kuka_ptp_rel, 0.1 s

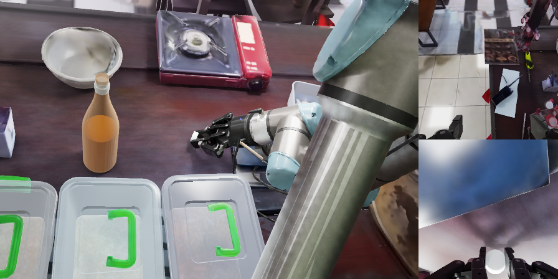R joints 64 -48 122 -167 -45 -86, 593 -261 25, 34 62 -71, -87 49 1, 28. L joints 108 -113 107 -111 -98 -163, 380 555 510, 46 0 -89, -1 -100 0, 88. Camera -1 -2 860, 56 -27 -79, -16 -96 22

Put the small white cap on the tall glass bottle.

R: PTP_REL {A1 0.79, A2 -3.26, A3 -0.40, A4 3.78, A5 -1.32, A6 8.25}
R: GRIP(0.0)
